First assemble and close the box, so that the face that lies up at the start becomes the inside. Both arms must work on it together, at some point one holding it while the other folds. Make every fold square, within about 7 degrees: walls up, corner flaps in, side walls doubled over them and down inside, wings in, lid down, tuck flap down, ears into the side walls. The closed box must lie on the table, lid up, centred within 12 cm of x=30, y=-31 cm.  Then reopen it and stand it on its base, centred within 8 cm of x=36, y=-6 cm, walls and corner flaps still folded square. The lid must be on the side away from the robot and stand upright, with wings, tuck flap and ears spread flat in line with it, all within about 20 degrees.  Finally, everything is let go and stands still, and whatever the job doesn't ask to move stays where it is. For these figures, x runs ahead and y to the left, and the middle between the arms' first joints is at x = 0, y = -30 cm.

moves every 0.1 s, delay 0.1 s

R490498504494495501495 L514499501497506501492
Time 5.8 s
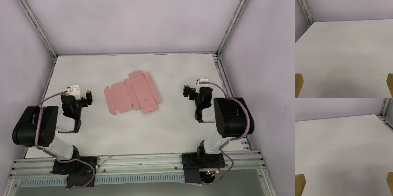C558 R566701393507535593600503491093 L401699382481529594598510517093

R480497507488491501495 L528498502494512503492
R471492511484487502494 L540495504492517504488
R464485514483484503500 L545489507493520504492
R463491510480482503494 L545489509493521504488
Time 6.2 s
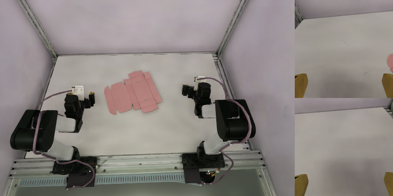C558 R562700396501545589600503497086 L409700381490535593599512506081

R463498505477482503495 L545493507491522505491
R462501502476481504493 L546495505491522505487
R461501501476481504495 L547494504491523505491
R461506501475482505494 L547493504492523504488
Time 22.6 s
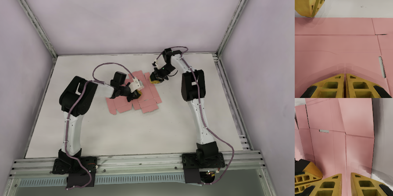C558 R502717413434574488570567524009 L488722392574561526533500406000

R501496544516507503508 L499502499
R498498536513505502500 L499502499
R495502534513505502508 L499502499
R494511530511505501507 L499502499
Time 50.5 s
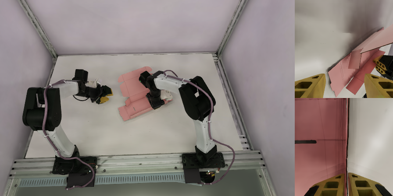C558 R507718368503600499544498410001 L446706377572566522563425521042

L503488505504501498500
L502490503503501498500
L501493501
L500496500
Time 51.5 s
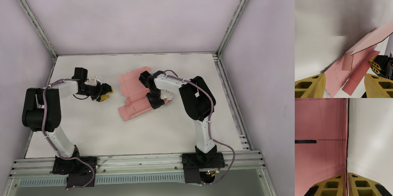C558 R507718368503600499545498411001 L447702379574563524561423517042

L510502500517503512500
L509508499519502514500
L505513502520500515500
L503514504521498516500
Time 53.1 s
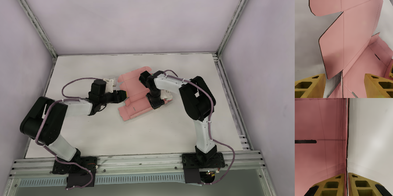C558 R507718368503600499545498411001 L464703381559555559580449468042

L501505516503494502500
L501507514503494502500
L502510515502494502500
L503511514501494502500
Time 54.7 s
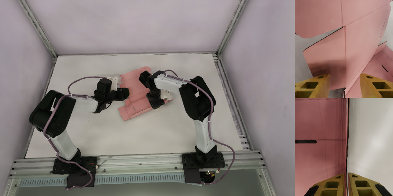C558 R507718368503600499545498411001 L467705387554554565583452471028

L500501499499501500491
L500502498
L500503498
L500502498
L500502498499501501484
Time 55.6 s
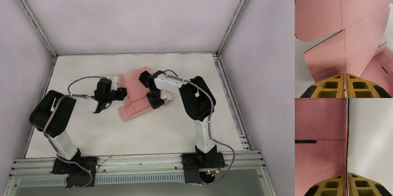C558 R507718368503600499545498411001 L467705387554554565583452471000

hold
hold
hold
hold
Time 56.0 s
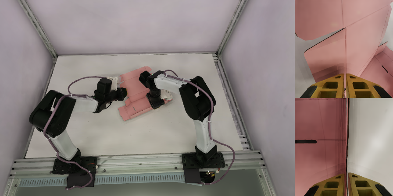C558 R507718368503600499545498411001 L467705387554554565583452471000

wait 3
L495495494500501500514
L490491488500501500510
L487488486502506495517
L487485483505513491509
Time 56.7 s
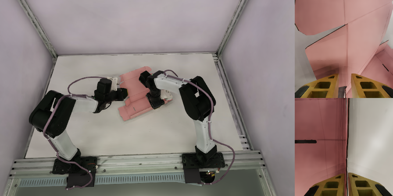C558 R507718368503600499545498411001 L466705386554555564583452472013

L485490489506517487516
L488492494508521485511
L493493497510524483516
L496500496510525483511
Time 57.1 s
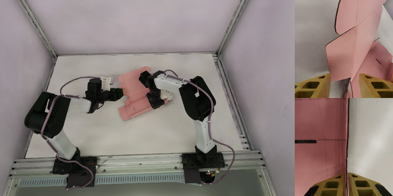C558 R507718368503600499545498411001 L460704385566547558574444462032

L500497493509520487506
L502491495511519487512
L502485499512519487512
L498489502511518488506
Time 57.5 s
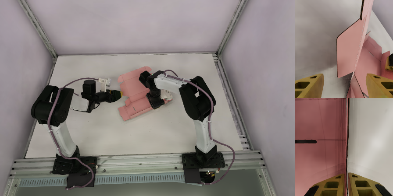C558 R507718368503600499545498411001 L459707385580537548559437450049

L495491501510516489511
L496491498510516489511
L496492498510516489506
L495493497509514490500
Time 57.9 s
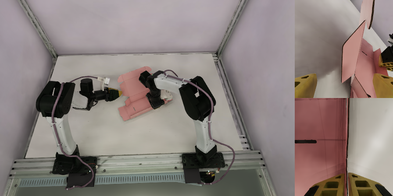C558 R507718368503600499545498411001 L458708387588526539546435440062

L496492496507510493500
L497491494506508495500
L498492494505505497500
L497494496504504498500
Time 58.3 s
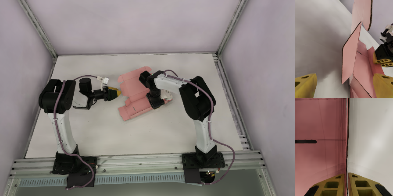C558 R507718368503600499545498411001 L457707387592519533537435434062

L497497496503503498500
L496497496503503498500
L496498497
L498500497
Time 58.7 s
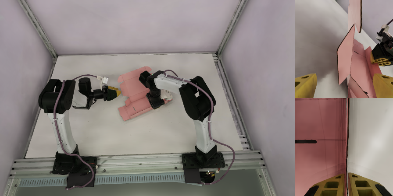C558 R507718368503600499545498411001 L457706387593517531535436431062

L499501498
L500502498
L500502498
L500502499
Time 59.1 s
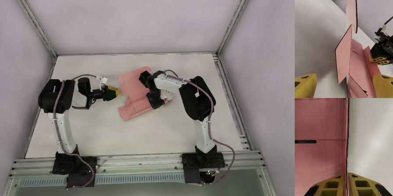C558 R507718368503600499545498411001 L457705387594516530533437430062

L500502499
L500502499
L500502499
L500502499
L500502499
L500502499
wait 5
L507501502
L514501503
L518501505
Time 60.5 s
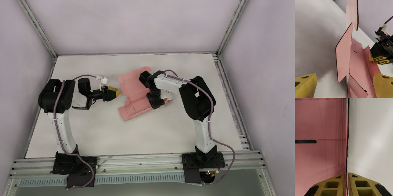C558 R507718368503600499545498411001 L457706386594516530533437430062

L520500506501499501500
L518497508
L514495509502498500500
L513494510502498500500
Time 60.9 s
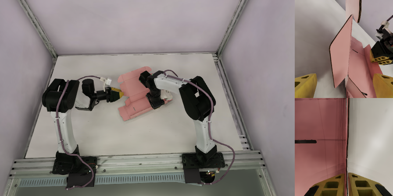C558 R507718368503600499545498411001 L461708386594517529533436431062

L513493510
L514492510
L513491510503498500500
L509492510503498500485
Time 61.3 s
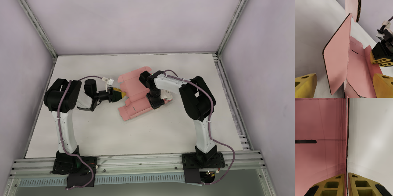C558 R507718368503600499545498411001 L464708386594518530534436431062

L507492509503498499485
L505492509502499499476
L505492508502499499484
L505492508502499500476
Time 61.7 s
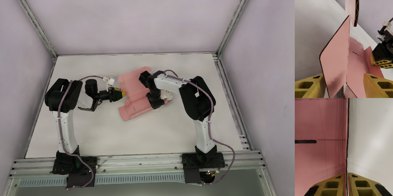C558 R507718368503600499545498411001 L465708386594518530534436431036

L505492508502499500484
L505493506502499500476
L503495503501500500484
L501496502
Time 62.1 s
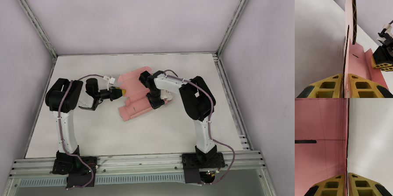C558 R507718368503600499545498410001 L466707388593517531535437431003

L501497501
L501497501
L501497501
L501497501
L500497501
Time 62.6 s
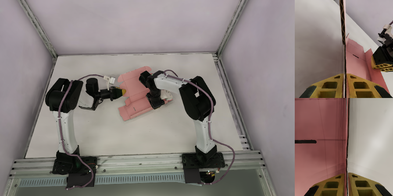C558 R507718368503600499544498410001 L466707388593517531535437431001

L500497501
L500497500
L500497500
L500497500
L500497500
L500497500
L500498500
L500498500
L500498500
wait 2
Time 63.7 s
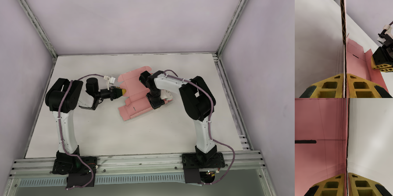C558 R508718368503600499544498410001 L466707388593517531535436431001

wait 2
L501497496507500503500
L503495492513500506500
L504494489518499508500
L504498486519499510500
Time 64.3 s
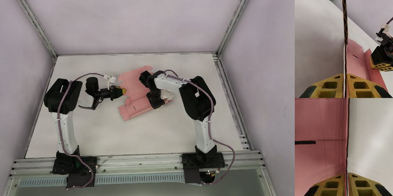C558 R508718368503600499544498410001 L467704387593517531535443425001

L503503486519498510500
R498500499 L504504486520498511500
R498500499 L504505485520499511500
L504504485520499510500
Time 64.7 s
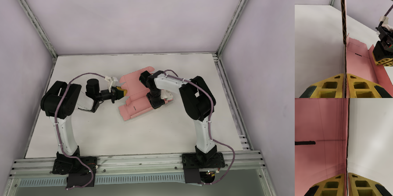C558 R508718368504600499544498410001 L469702384591520537542463417001

L503504488515500507500
L502504489514500506500
L502504490513500506500
L503503488514500506500
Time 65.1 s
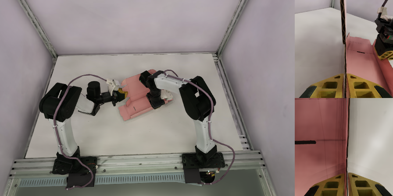C558 R508718368503600499544498410001 L470702381589522540544481412001

L503502487516500507500
L504502487518500508500
L502502490515500506500
L501503493510500504500
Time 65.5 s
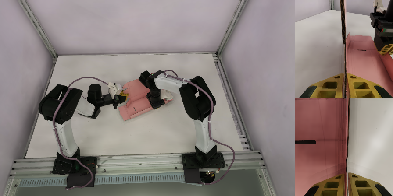C558 R508718368503600499544498410001 L471702379587522543545497411001

L500503496505500502500
L500502496503500501500
L500502496
L500502496
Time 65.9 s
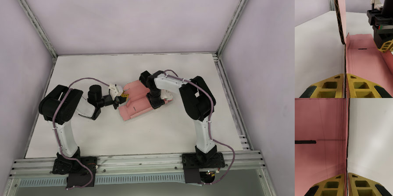C558 R508718368503600499544498410001 L471702378587522544544504410001

L500502496
L499502497
L499501498
L500501498
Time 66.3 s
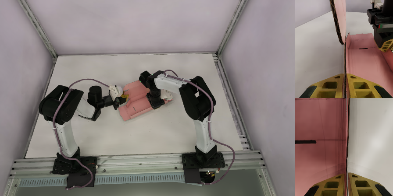C558 R507718368503600499545498411001 L471703378587522545545505411001

hold
hold
L501501497
L502501495
L502501496
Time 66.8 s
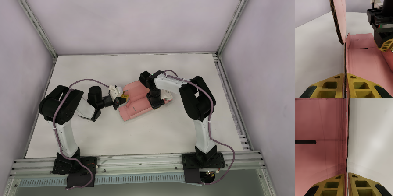C558 R507718368503600499545498411001 L471703377587522545545505411001

L502501497
L501500498
L501500498
L501501498499501499514
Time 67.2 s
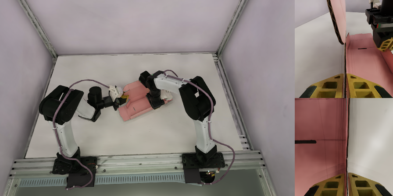C558 R507718367503600499545498411001 L471703377587522545545506411001

L501500498499501499514
L501501498499500499510
L500504498
L500505498497500500500
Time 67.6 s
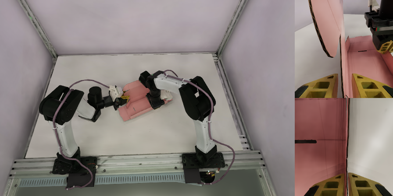C558 R507718367503600499545498411001 L472701377587520545545507411013

L499505499497500500500
L499505500497500501515
L499505500497500501515
L499505500498500501508
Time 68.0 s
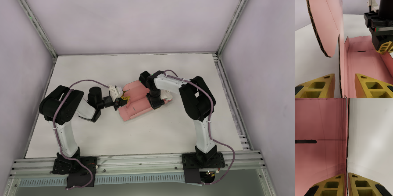C558 R507718367503600499545498411001 L472702377587520545545507411024

L499505500
L499504500
L499504500
L499503500
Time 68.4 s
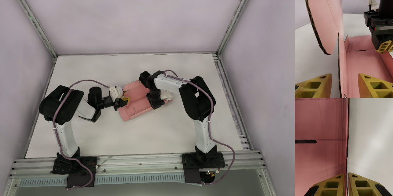C558 R507718367503600499545498411001 L472702376587520545545506411028

hold
L491499496
L482496492
L474494488
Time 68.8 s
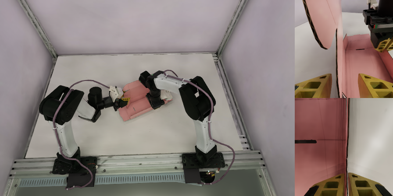C558 R507718367503600499545498411001 L471703375587522544544504410028

L470487487
L471495494502501502487
L474507498499502504487
L477518501497502505492
